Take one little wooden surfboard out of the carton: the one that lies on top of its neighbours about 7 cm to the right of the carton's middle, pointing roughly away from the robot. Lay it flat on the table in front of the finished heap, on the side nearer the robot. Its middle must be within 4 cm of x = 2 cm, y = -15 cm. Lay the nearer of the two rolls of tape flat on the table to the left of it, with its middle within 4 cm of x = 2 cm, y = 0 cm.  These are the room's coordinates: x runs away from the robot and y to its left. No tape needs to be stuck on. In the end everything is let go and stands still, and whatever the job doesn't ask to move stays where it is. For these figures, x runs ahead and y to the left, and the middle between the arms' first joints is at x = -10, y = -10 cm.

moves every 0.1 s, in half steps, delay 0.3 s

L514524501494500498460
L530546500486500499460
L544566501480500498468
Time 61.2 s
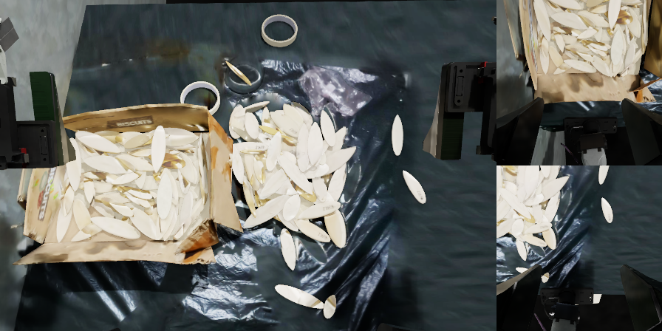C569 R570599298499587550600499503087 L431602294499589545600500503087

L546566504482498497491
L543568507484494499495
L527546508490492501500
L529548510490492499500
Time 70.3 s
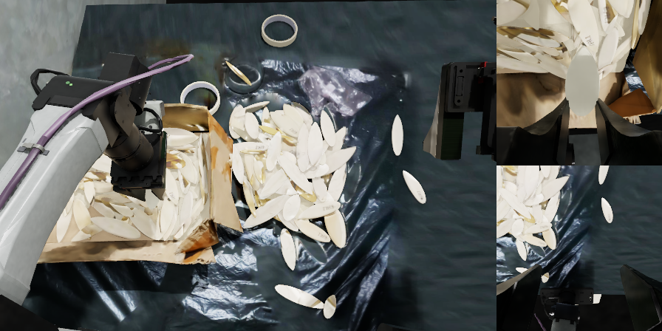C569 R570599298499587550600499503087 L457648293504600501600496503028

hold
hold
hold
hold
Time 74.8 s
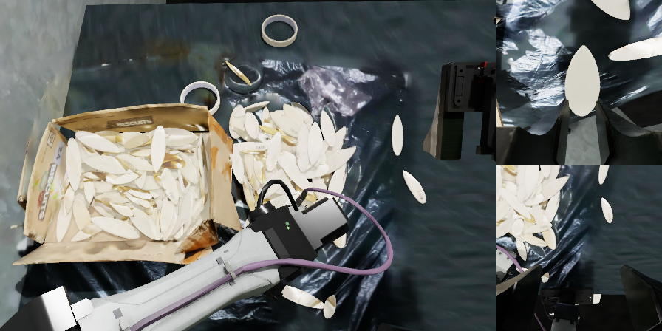C569 R570599298499587550600499503087 L504664258499600500582501442028

L492534495498506504500
L490530497498506504500
L490524497496506504500
L488524495496504506500
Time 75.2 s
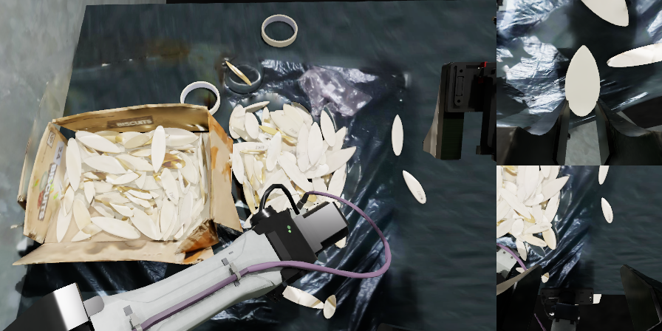C569 R570599298499587550600499503087 L505666257499600500581501441028

L486524495496504506500
L488524495496504506500
L488520497498504504500
L494512498
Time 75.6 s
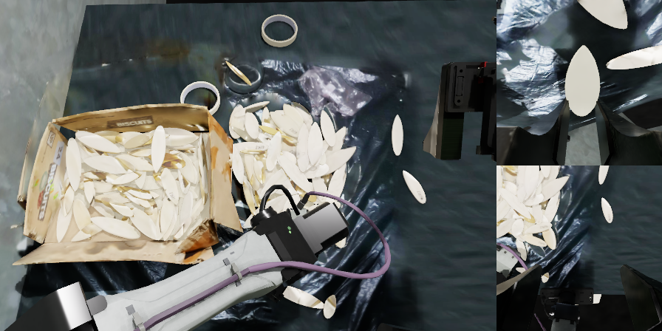C569 R570599298499587550600499503087 L505667257499600500581501441028

L498504500
hold
hold
hold
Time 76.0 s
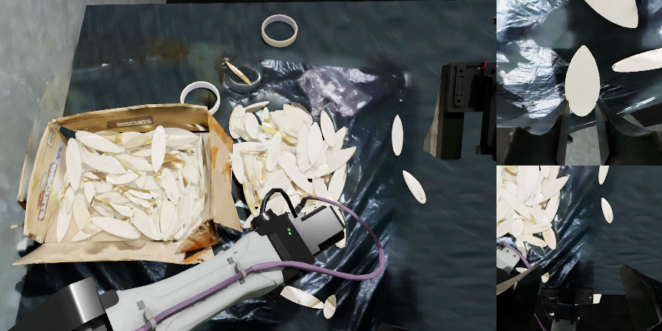C569 R570599298499587550600499503087 L503670257497600499580502440028

hold
L500508498
L502516494
L504520494
L506522494
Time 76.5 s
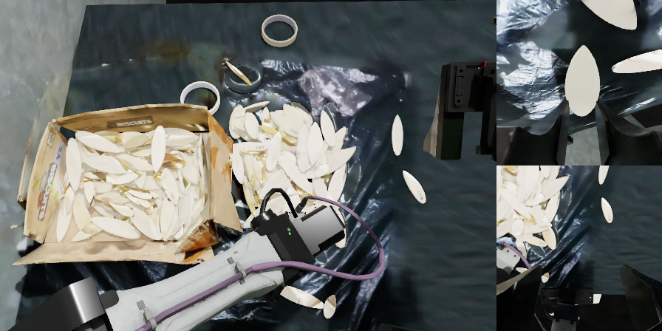C569 R570599298499587550600499503087 L504670257497600499580502440028

L508520495
L508520495
L510520493
L508516493
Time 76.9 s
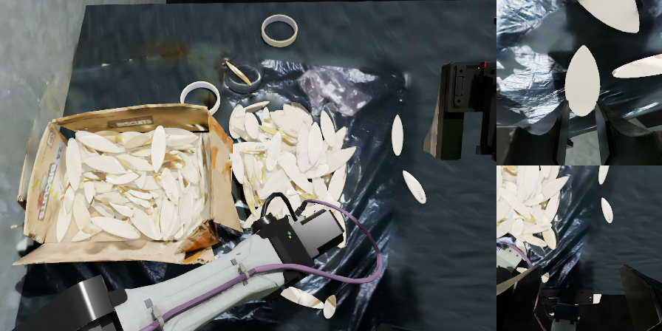C569 R570599298499587550600499503087 L503672256497600499579502439028

L506510496
L506504498
L504502498
hold
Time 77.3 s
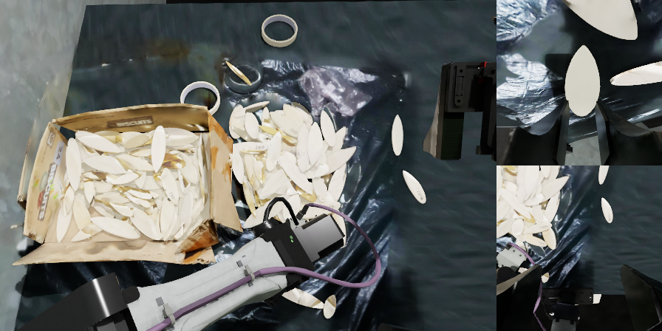C569 R570599298499587550600499503087 L504675255497600499578502438028

hold
hold
hold
hold
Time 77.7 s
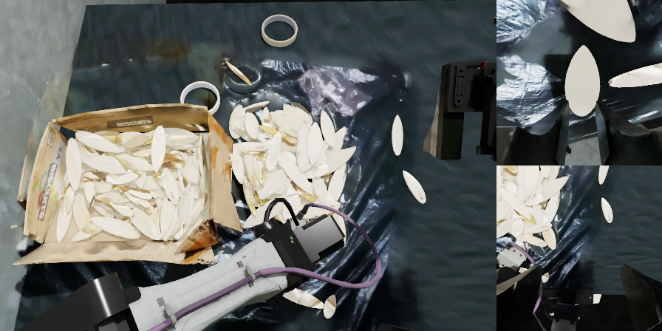C569 R570599298499587550600499503087 L504675255498600500579502439028

hold
L500500500498500502514
L500500500498502502512
L500500500500502500509
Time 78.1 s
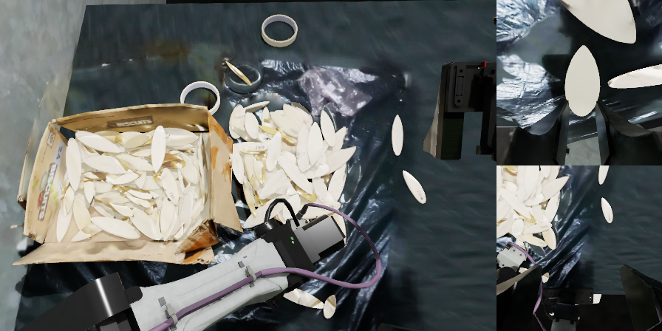C569 R570599298499587550600499503087 L505675255497600500580502440028

L502496502
L502494502
L502494502
L502462504
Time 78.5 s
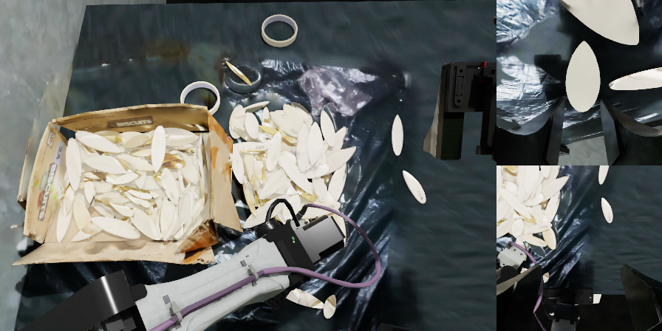C569 R570599298499587550600499503087 L504676255496600499580502440040

L502432506
L500392524506496496500
L495362540513490493500
L483374560517486493500
L470402575516484495500
L460432579514484499500
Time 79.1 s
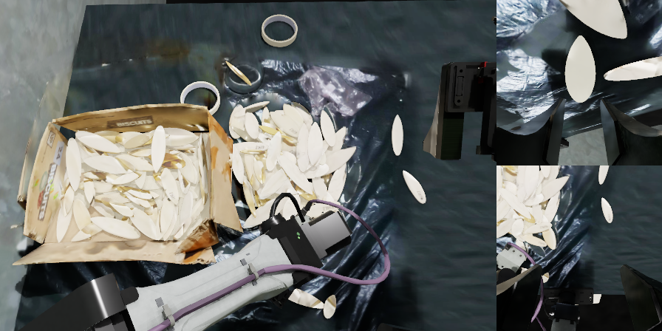C569 R570599298499587550600499503087 L506669257498600500580502440040

L462452583512488499500
L469460589514492497500
L473466594516494495500
L481474568512498497500
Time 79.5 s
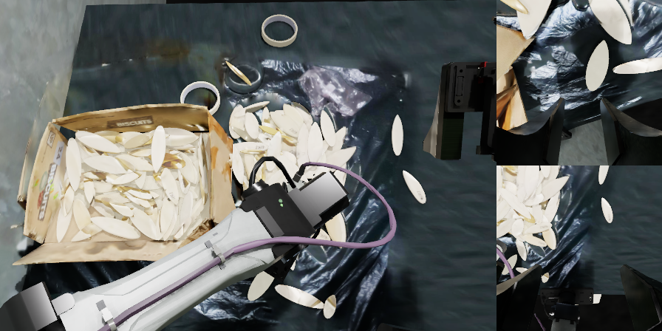C569 R570599298499587550600499503087 L505657268502600508586503449040

L485480571512498497500
L488482581514498495500
L486480601518494495500
L488482581516496495500
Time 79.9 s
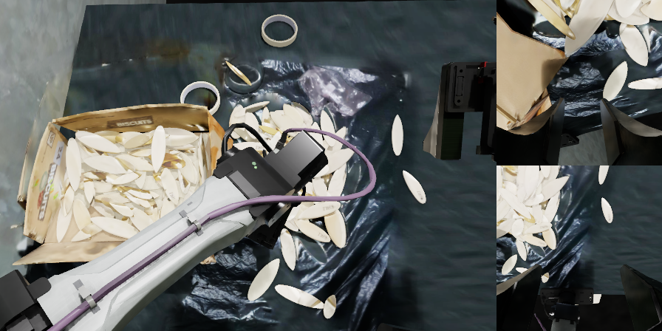C569 R570599298499587550600499503087 L501654279503599513589504455040

L493482585517498493500
L495480591517498493500
L493478611521494490500
L495480589519496492500
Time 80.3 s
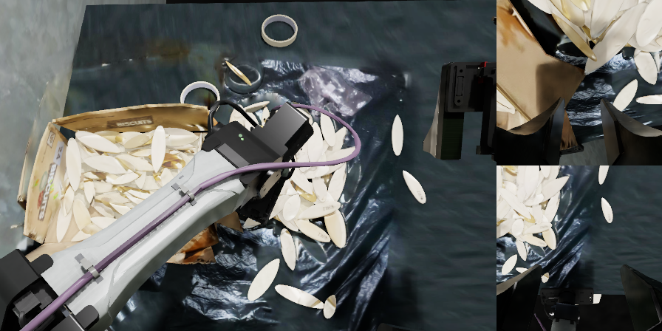C569 R570599298499587550600499503087 L498653289502599517591505459040

L493480587519496492500
L493476593519496492500
L491476613521492490500
L491478591519494492500
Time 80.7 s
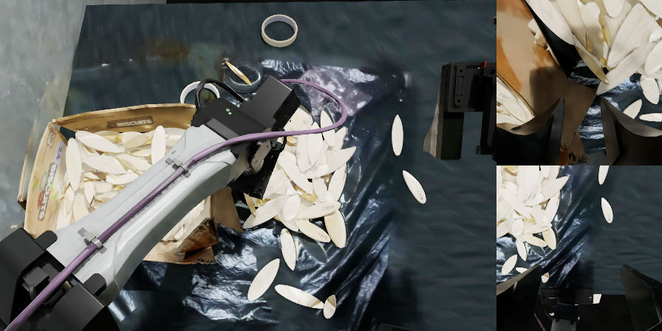C569 R570599298499587550600499503087 L496653300504598522593505464040

L491478589519496492500
L491476593519496492500
L489474613523494490500
L489478591519494492500
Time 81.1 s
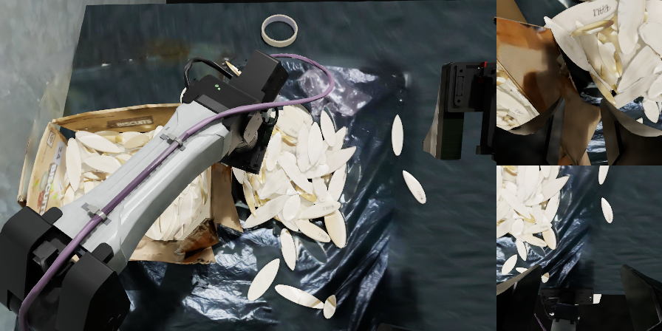C569 R570599298499587550600499503087 L495652311505596527595504469040

L489478589519494492500
L491476595521494492500
L489474613523492492500
L485478591519494492500
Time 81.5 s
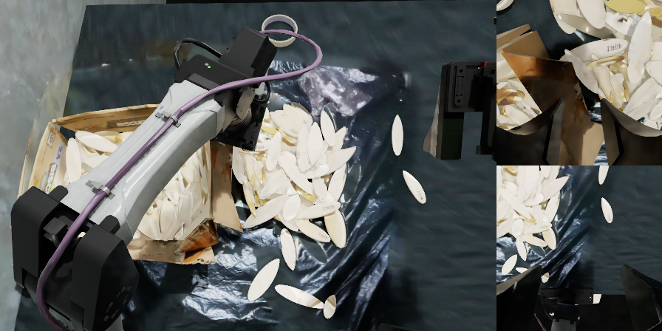C569 R570599298499587550600499503087 L493652322505595532597503474040

L483480590516498495500
L483482592514502497500
L480484608512504497500
L467508595506504500500
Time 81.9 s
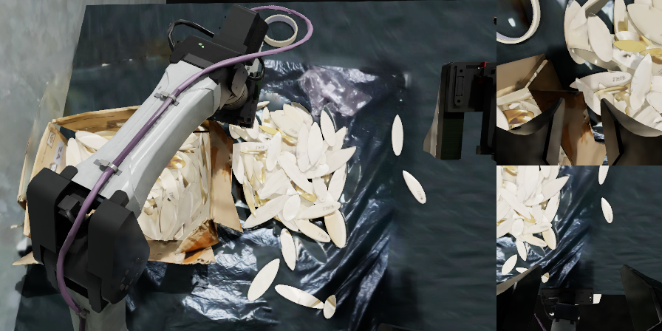C569 R570599298499587550600499503087 L492651334506593537598502479040

L460528579
L461538561498506500500
L475524544498508498500
L480520532500508498500
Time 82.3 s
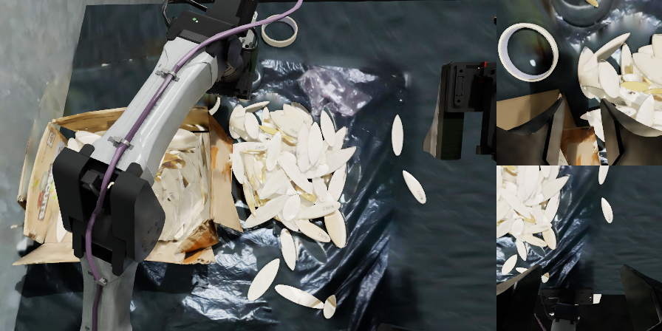C569 R570599298499587550600499503087 L490652350506590544598502481040

L484516525502508496500
L484518523504508496500
L484522527504506496500
L484528527504506496500
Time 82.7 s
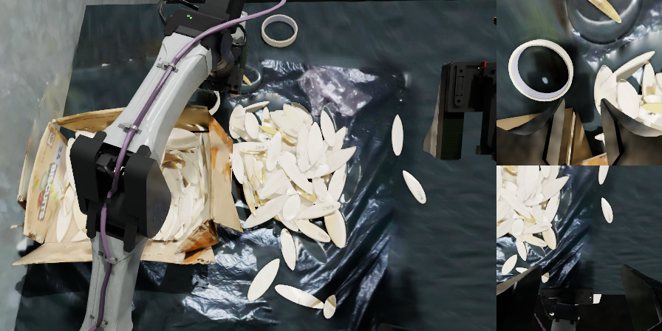C569 R570599298499587550600499503087 L485658356504591541598504481040

L488524529506506496500
L490522527506506494500
L492518529506506494500
L492520529506506494500
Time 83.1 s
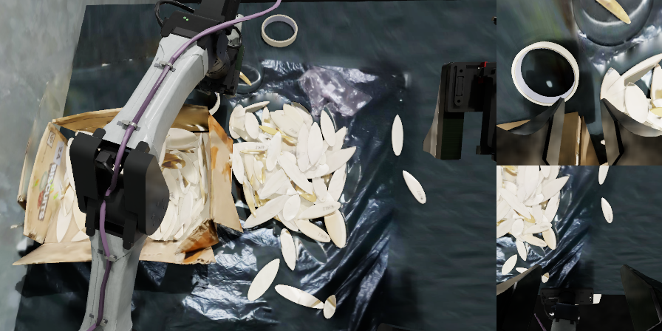C569 R570599298499587550600499503087 L483661357504591540598504481040

L490520527506506496500
L494512525506506496500
L496506522506504496500
L496504520506504494500
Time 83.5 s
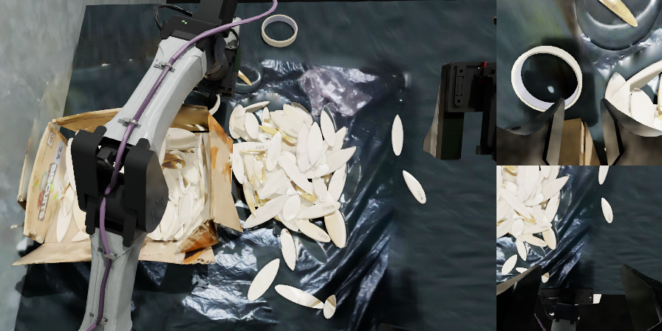C569 R570599298499587550600499503087 L482664358504591540598504481040

L496502520506504494500
L496500522506504494500
L496500520506504496500
L497502518506504496500
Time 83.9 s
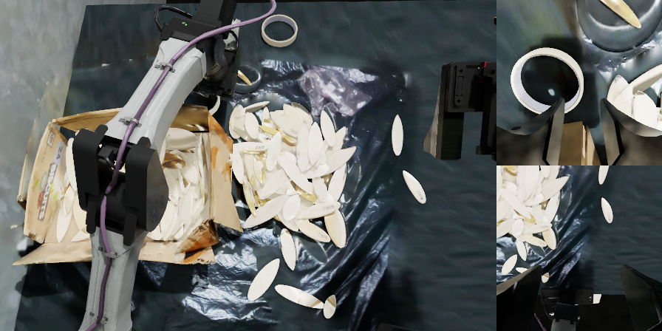C569 R570599298499587550600499503087 L482665358505591540598504480040

L501496514506504498500
L505494510504504498500
L504496504
L502496502
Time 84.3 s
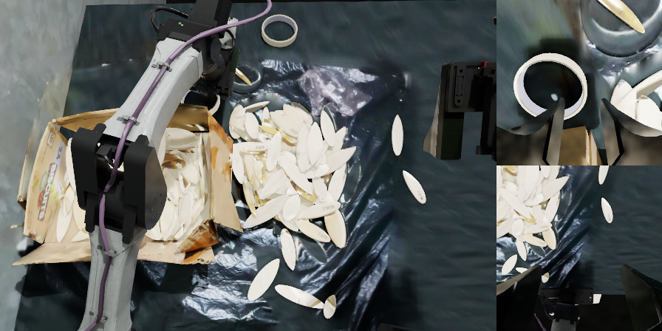C569 R570599298499587550600499503087 L481666360506591541598502480040

L500496502
L500494502
L500494502
hold
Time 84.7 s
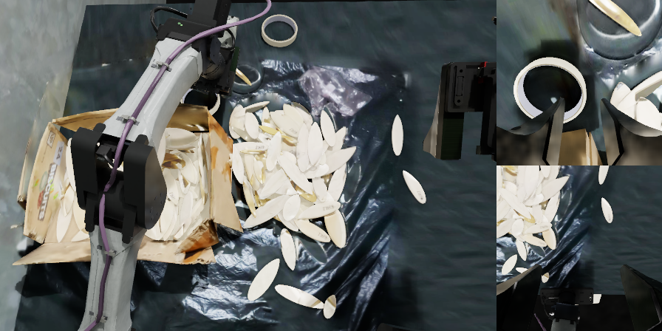C569 R570599298499587550600499503087 L481666360508591542598502478040

hold
L498504494
L498506494
L498504494
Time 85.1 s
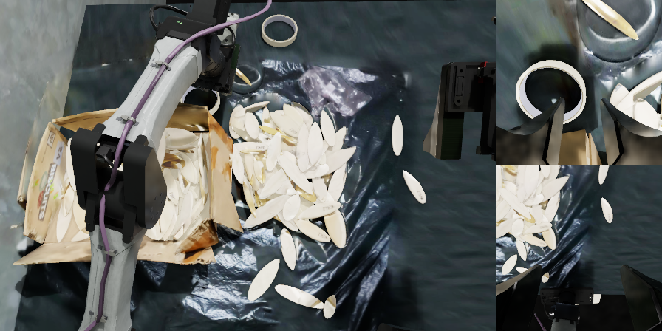C569 R570599298499587550600499503087 L482665361508590543598502478040

L498504494
L498504494
L498504494
L498504494
L498504494
L498504494
L499520492494500500494
L499534488490500503494
L499542488488500503491
L499546486486500503495
L499534490488500501500
L502518496492500501500
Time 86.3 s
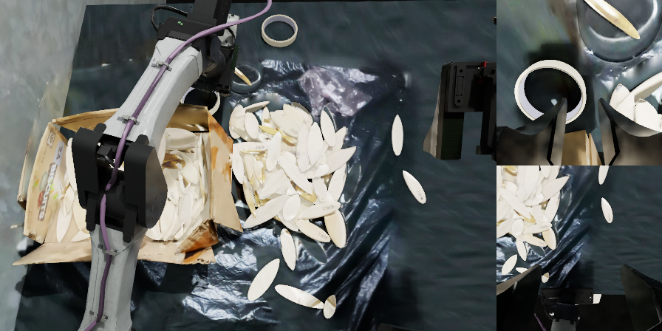C569 R570599298499587550600499503087 L481667361508591542598502478034

L504506502
L504502502498500498500
L504506500
L504508500496500498500
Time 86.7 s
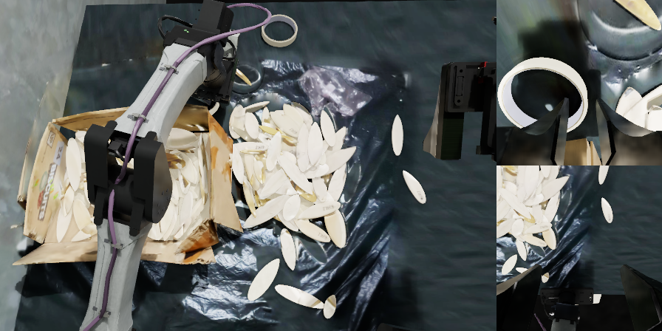C569 R570599298499587550600499503087 L481674358506594534597502478030

L504504502
L504502502
L504504500
L504502498
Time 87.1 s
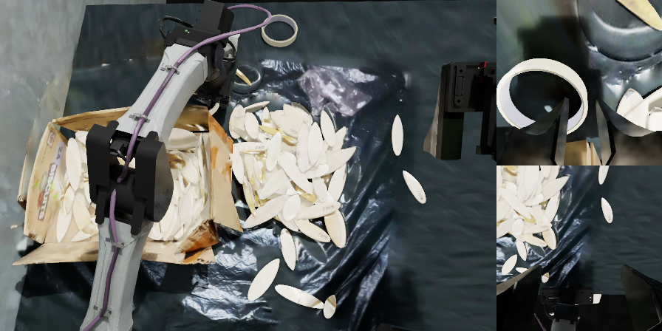C569 R570599298499587550600499503087 L481675358505594534597502478030

L504504498
L504502498
L504502500
hold
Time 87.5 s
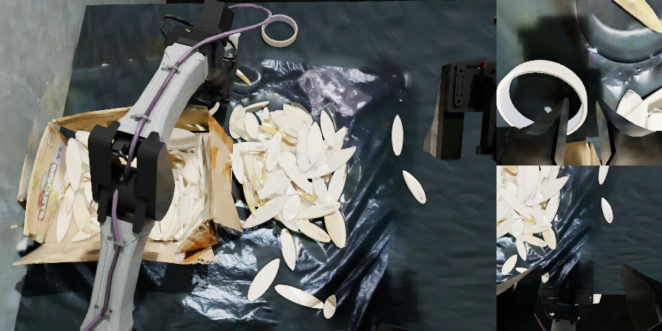C569 R570599298499587550600499503087 L481675359506594533597502478030

hold
hold
hold
L500502498500500500469
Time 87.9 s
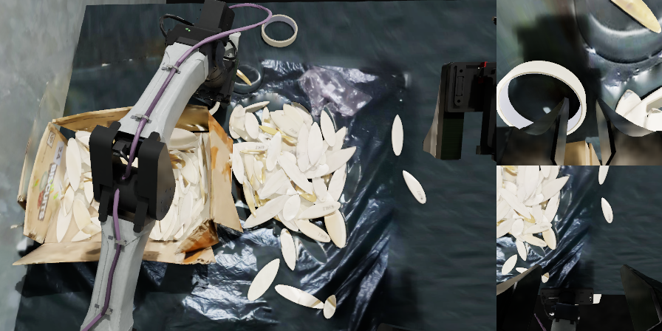C569 R570599298499587550600499503087 L481675359506594533597502478030

L500502498500500500469
L498502498500500502485
L498502498500500502492
L498502500500500502492
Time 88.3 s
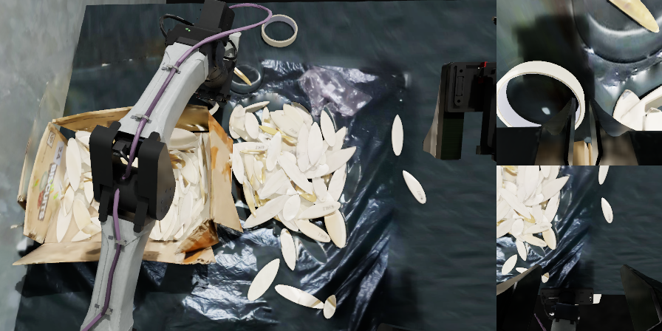C569 R570599298499587550600499503087 L482675359507594533597501477012

L498502498500500502492
L498482500506500502492
L498462502510500499492
L498422502518500499492
L498382504524500496492
L503340508532500494492
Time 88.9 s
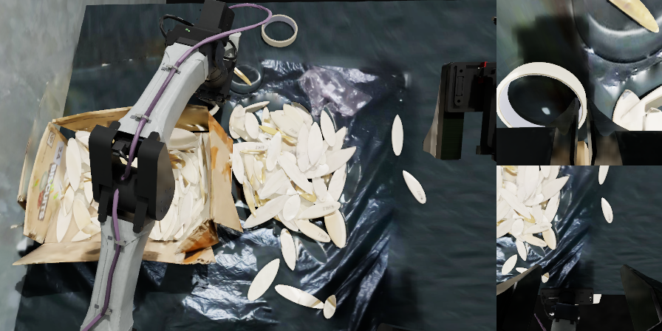C569 R570599298499587550600499503087 L482675359507594533597501477008

L506344522534500493492
L508322521538500493492
L507322510536500493492
L507352508530500496492
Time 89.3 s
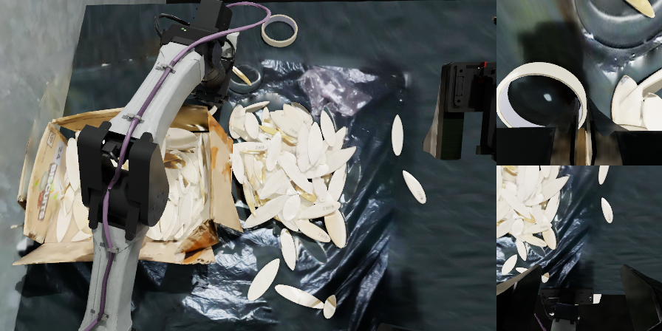C569 R570599298499587550600499503087 L481666357508593537597501477008

L504332502532500494492
L504358506528500496492
L504380504524500496492
L504402504520500498492
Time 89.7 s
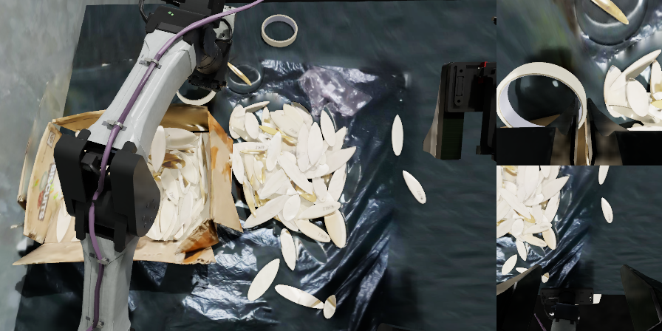C569 R570599298499587550600499503087 L481656357510590543597500477008

L504416502518500499492
L504418504520500498492
L504422506520500498492
L504424506518500499492
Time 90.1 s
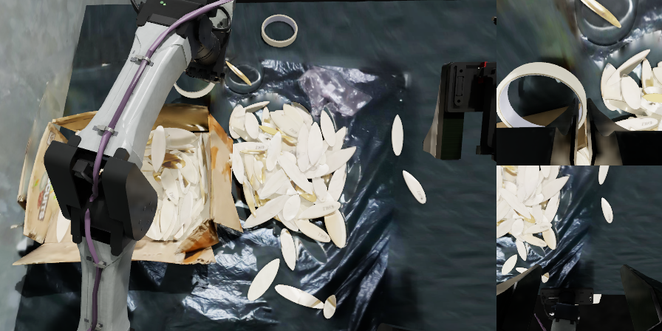C569 R570599298499587550600499503087 L481649357511588545597500477008

L504442506516500499492
L502470506508498499492
hold
L498514504
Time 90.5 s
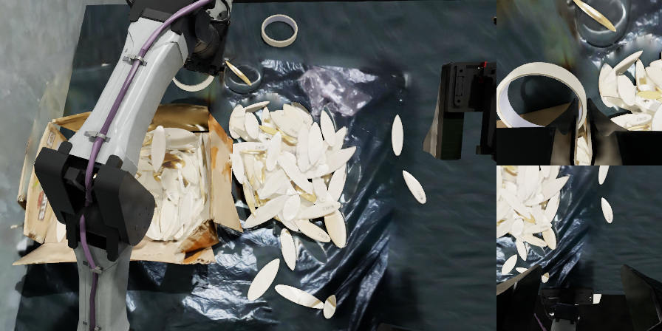C569 R570599298499587550600499503087 L482641358511585551597501477008

L500518502
L500518502
L500518502
L500518502
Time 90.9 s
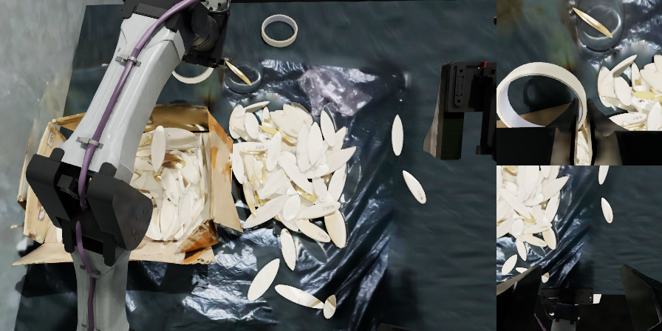C569 R570599298499587550600499503087 L482637358511583554597501478008

L500518502
L500518502
L500518500
L500514500
L500508498
L500506498
L500506498
L500506498
